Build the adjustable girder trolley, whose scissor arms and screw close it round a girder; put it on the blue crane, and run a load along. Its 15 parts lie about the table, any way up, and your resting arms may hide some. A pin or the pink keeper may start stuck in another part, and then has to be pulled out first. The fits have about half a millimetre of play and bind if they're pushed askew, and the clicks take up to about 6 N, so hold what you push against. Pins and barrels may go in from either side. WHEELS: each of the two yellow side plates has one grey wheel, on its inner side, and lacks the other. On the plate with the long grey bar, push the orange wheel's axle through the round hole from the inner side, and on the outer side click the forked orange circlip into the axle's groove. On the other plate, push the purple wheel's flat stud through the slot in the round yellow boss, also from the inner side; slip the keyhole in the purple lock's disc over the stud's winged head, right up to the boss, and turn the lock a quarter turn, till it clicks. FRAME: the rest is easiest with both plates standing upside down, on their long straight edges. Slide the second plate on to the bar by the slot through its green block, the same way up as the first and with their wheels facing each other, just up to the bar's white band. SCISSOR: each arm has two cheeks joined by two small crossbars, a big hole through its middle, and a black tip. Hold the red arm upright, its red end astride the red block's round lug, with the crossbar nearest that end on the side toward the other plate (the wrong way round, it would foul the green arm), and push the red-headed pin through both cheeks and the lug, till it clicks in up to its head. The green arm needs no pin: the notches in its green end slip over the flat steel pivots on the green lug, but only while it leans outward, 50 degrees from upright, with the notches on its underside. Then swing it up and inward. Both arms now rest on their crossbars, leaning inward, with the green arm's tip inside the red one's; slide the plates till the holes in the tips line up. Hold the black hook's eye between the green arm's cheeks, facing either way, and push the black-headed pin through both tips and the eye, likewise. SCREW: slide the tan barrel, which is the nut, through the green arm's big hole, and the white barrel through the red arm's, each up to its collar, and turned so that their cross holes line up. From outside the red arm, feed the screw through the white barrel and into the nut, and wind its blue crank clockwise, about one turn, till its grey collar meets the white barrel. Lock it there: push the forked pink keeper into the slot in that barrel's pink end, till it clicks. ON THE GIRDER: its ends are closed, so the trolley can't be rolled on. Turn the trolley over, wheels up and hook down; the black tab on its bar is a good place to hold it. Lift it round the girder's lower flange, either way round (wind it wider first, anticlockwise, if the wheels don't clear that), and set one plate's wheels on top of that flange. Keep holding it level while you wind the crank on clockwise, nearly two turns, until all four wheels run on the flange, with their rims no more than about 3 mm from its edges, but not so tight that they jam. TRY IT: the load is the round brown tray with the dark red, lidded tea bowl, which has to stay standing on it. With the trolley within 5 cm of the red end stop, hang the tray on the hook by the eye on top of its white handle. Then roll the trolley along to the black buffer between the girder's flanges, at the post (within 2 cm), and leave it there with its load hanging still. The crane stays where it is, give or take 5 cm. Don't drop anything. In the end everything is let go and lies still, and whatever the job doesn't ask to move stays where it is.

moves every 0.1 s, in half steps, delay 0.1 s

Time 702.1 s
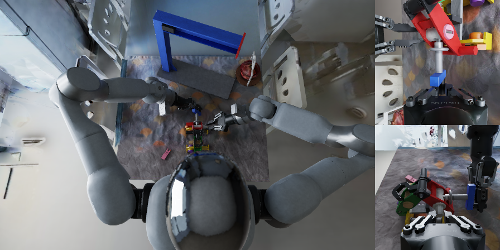C572 R513781339431573498501503600017e634692293 L512788365571570502430571499013e410663332

L518472495
L512470495
L506470496
L502466494
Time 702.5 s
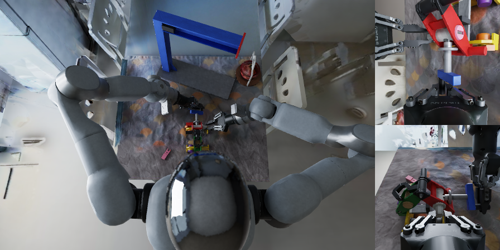C572 R513781339431573498500503600017e634692293 L515784365571570503430571499013e410661331

L494470494
L486474495e473490483
L482478495e471492481
L478484495
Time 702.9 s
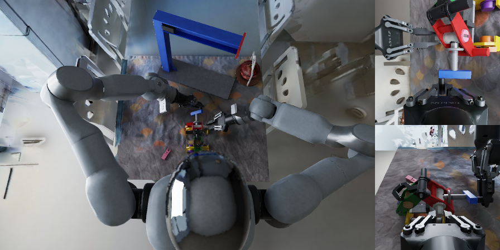C572 R513781339431573498501503600017e634692293 L513779365571570502430571499013e407658329

L476488495
L472496495
L472500495
L472508497
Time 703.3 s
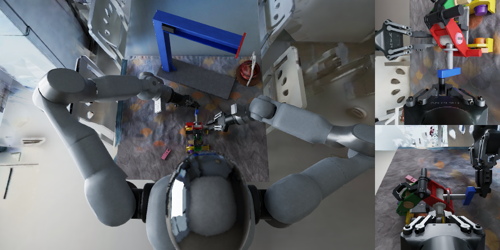C572 R513781339431573498501503600017e634692293 L508777364572570502430572499013e402657326

L474512497
L478520497
L482524497
L488528497
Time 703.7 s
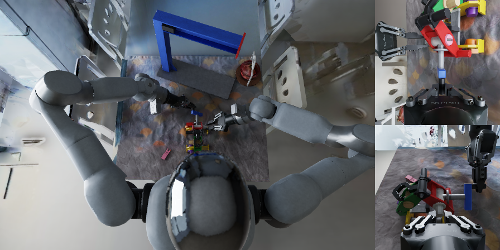C572 R513781339432573498501503600017e634692293 L504779363572570502430572499013e400658325

L492528496
L500528496e498526504
L506528498e500526506
L512524499
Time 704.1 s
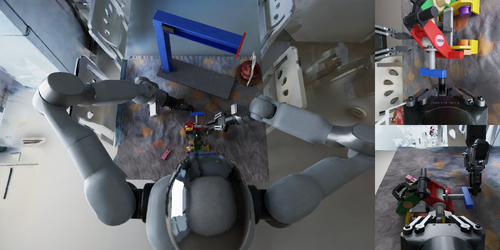C572 R513781339432573498501503600017e634692293 L503785363571570502430571499013e400662326

L516520499
L522514499
L524512499
L526504499
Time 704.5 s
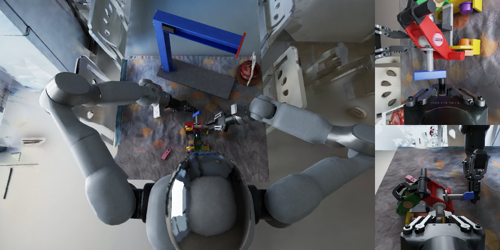C572 R513781339432573498501503600017e634692293 L507789363571570502430571499013e403665328

L526500499
L516498497
L514494497
L514492497
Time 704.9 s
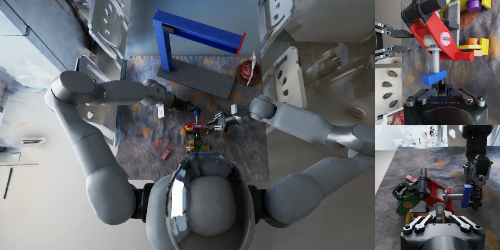C572 R513781339432573498501503600017e634692293 L511789363571570502430572499013e405666330

L516490497
L510494500
L510486500
L514478499
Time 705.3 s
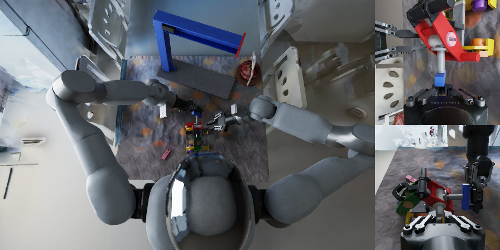C572 R513781339432573498501503600017e634692293 L513788362571570502430571499013e406666330

L512480499
L504492498e494502496
Le492506496
hold
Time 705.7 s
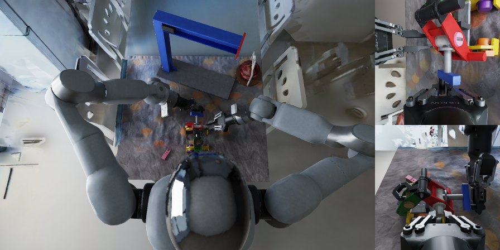C572 R513781339431573498501503600017e634692293 L515785362571570502430571499013e406665330

hold
hold
L500498496
L500500494
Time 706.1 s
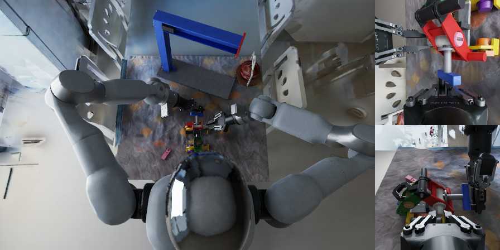C572 R513781339431573498501503600017e634692293 L515785362571570502430572499013e406665330

hold
hold
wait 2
L500500498500500500514
L500500498500500500514
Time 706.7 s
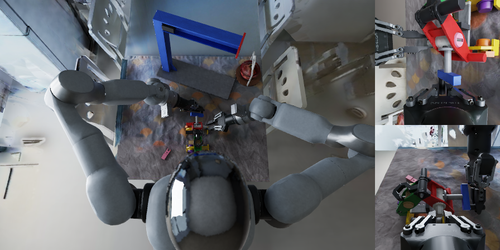C572 R513781339431573498500503600017e634692293 L515785362572570503430572499014e405665330

L500500498500500500511
hold
hold
hold
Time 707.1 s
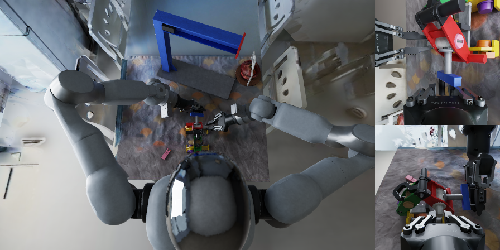C572 R513781339431573498501503600017e634692293 L515785362572570502430572499025e405664329

hold
L472472501
L442444503
L458460506
L490488500
L502502494
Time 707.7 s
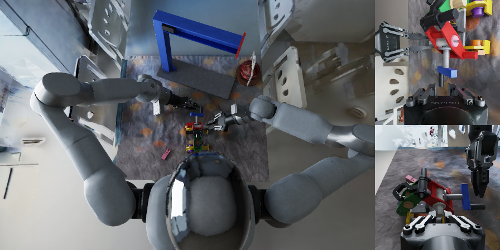C572 R513781339431573498501503600017e634692293 L507778362572570503430572499025e399660324

hold
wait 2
L462470498496494498510
L426440493492488496510
L410428494492482494507
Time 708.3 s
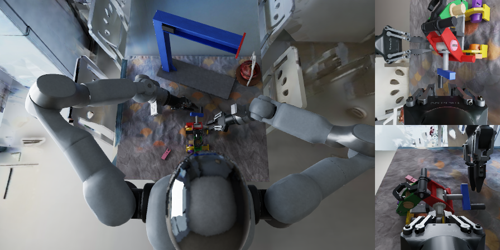C572 R513781339431573498501503600017e634692293 L502774361572569503431572495031e394658320

L413430484488480493500
L413434480484474493500e409502386
L415436480484470491500e410518372
L431446475485472489500
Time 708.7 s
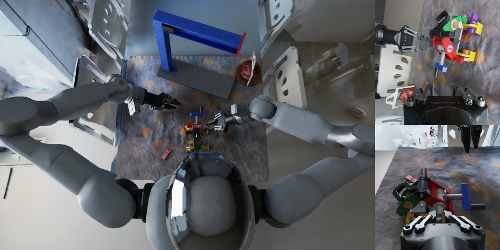C572 R513781339431573498501503600017e634692293 L483761359574567509436573476035e377655299

L443458477486474491500
L461470482490480492500
L459472482490478492500
L451470474484472491500
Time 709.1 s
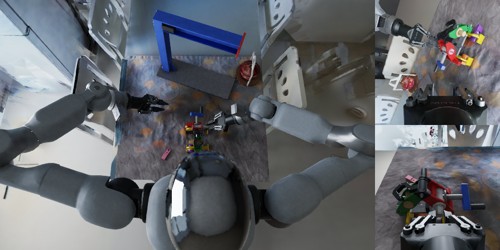C572 R513781339431573498501503600017e634692293 L470753354575564516447574458035e365664276

L453472472481468487500
L461472474483468487500
L467476475485468487500
L467476479487468489500e530584405
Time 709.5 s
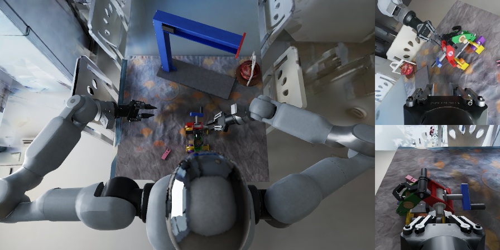C572 R513781339431573498501503600017e634692293 L460750348575562525464569437035e362693249

L469488473483468489500e528548415
L469492471483468489500
L473498469481468489500
L477500469482468491500
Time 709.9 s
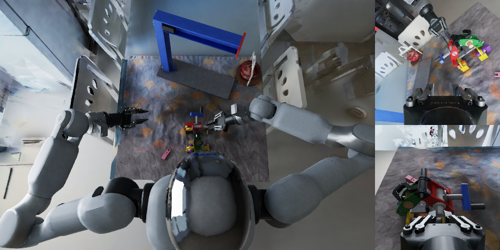C572 R513781339431573498501503600017e634692293 L452748343572559535487562423035e369707230

L478504467484468491500
L482506467483468489500
L484512467481468489500e535492428
L486514467482470491500e533484432
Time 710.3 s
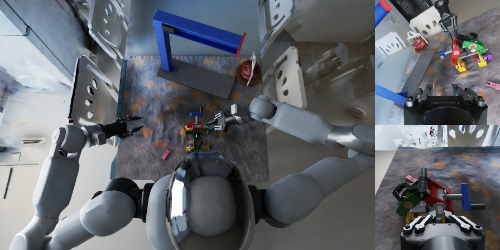C572 R513781339431573498501503600017e634692293 L448750336567559544511551415035e378712214

L488520464482470491500
L492522466484468491500
L496528464484468491500
L498530464484468491500e547476436
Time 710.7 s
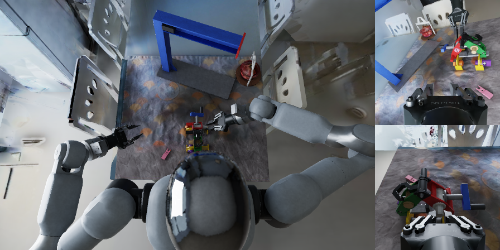C572 R513781339431573498501503600017e634692293 L445755329560562551534538414035e387710201

L504538462481468489500e547470440
L510544458481468489500
L514550457481468489500
L518554457481470489500
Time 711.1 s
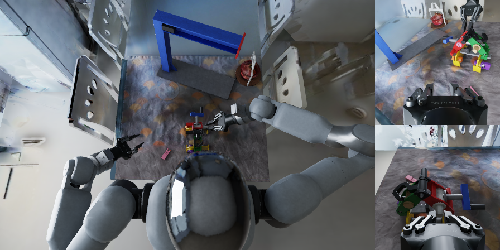C572 R513781339431573498501503600017e634692293 L445764321552564556557524421035e397706189

L513534473488482493500e523480475
L515536475490484494500e515478481
L519552471488480495500
L524554465488480493500
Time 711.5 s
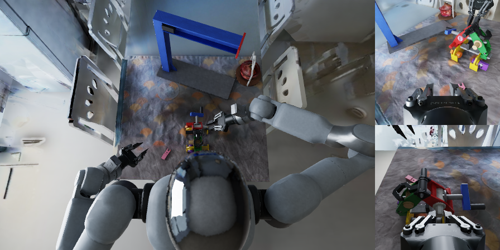C572 R513781339431573498501503600017e634692293 L448773314546567558570513429035e405703182

L525554471490482492500
L527558471490484492500
L527560471490484494500e516498491
L517542481494488496500e506496496
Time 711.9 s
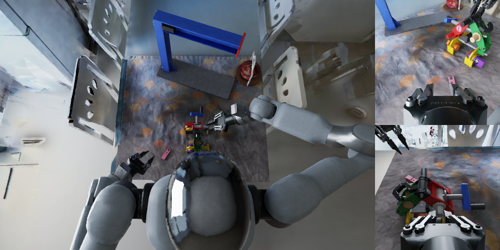C572 R513781339431573498501503600017e634692293 L453784308541569559578505438035e412702178

L517536481494494496500
L513536485496494498500
L513534487496494498500
L512526491496494498500
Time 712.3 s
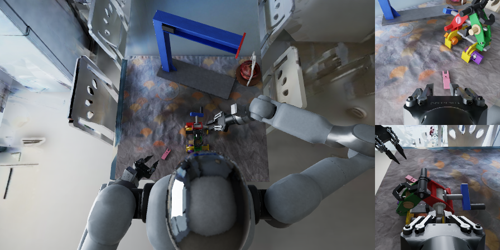C572 R513781339431573498501503600017e634692293 L457791305540571558582502442035e413702178

L508522494e490500504
L506518496e486498505
L506516492498498500500
L506516494
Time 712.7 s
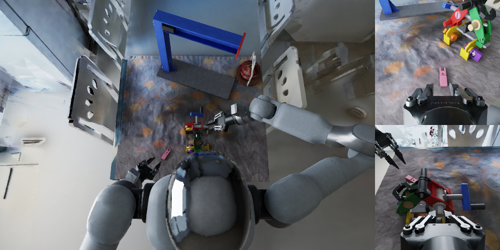C572 R513781339431573498501503600017e634692293 L459795304539571558583500444035e413703178

L506514496498496500500
L504514496
L502510498e488498505
L500506500e484498507
